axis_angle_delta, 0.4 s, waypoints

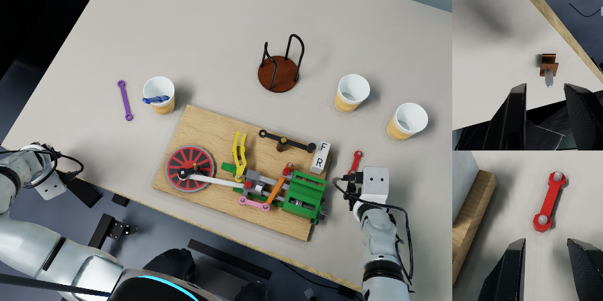R 399 -211 49, 69 28 -67, 38 -92 1, 28. L 157 443 58, 29 37 -88, -80 60 -2, 27. Camera 61 -52 944, 30 14 -94, 43 -90 0

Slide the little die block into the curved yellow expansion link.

right position: 0.0 0.0 0.0; rotation: -0.47 -0.52 0.72 0.1; gripper: 2.8
left position: 0.0 1.1 0.7; rotation: 0.94 -0.19 0.30 2.3; gripper: 2.8
